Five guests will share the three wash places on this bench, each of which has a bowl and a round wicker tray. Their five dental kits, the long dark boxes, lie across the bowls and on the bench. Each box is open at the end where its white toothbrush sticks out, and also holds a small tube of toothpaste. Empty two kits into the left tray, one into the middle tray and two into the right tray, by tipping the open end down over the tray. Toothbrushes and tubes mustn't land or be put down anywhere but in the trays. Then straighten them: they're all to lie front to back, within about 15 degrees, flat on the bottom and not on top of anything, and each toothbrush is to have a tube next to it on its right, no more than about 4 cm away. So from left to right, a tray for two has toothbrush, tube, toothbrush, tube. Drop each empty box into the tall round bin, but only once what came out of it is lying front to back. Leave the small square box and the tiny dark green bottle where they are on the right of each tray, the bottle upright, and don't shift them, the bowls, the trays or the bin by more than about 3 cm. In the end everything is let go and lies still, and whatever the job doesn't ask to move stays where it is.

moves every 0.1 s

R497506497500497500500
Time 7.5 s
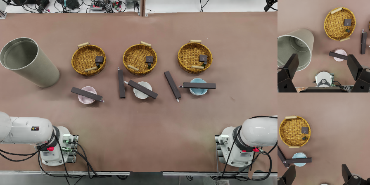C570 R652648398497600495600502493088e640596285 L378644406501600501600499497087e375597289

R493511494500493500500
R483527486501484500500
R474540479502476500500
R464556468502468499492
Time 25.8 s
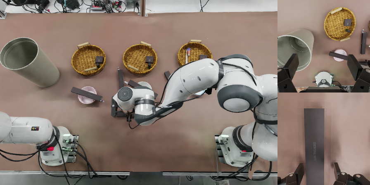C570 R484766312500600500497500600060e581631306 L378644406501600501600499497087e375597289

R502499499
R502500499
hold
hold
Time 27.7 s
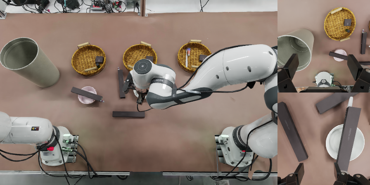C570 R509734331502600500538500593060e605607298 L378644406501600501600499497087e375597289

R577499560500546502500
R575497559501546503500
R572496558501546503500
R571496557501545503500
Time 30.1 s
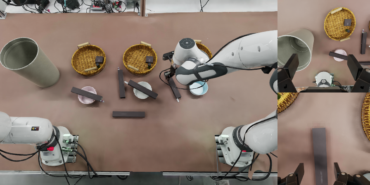C570 R554750367500600500594500534060e616605305 L378644406501600501600499497087e375597289

R501497498
R502497499
R502497499
R502497499
R502497499
R502497499
R502503499
R502509498
R502524498
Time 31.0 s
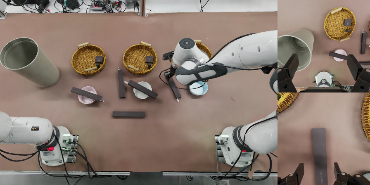C570 R554751367500600500594500534060e616606305 L378644406501600501600499497087e375597289

R501538498
R500547498
R498551498
R497543499
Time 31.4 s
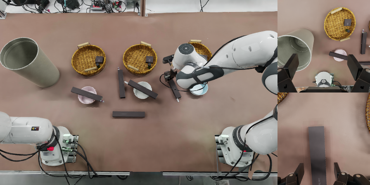C570 R555760366500600501594499534060e613608309 L378644406501600501600499497087e375597289

R497533500
R496520502
R495512503
R495508503500500501460
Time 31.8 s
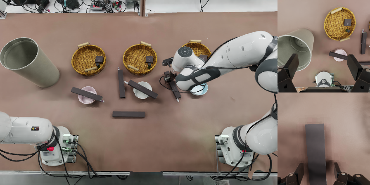C570 R556764365500600500594500534059e611611312 L378644406501600501600499497087e375597289

R495507503500500501460
R496507502499500500460
R497506501499500500460
R498505501499500500466
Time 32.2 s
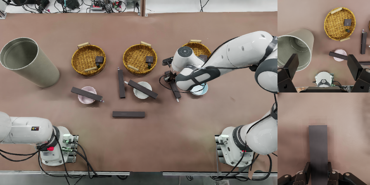C570 R555764366500600501594500534035e611611312 L378644406501600501600499497087e375597289

R498503501499500500466
R498497500499500500466
R498490500
R499472500
R500455499
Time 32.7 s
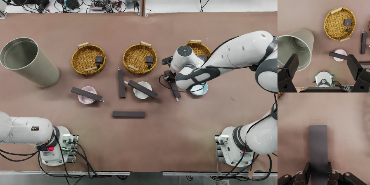C570 R554762367500600501594500534035e612610311 L378644406501600501600499497087e375597289

R502434499
R505418498
R514420507499501501490
R522429516499502501490
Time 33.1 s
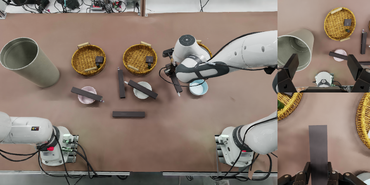C570 R555743370501600503595498532035e617604302 L378644406501600501600499497087e375597289

R534451532499505502490
R541471544498507502490
R546486556498508503490
R548494562498509503490
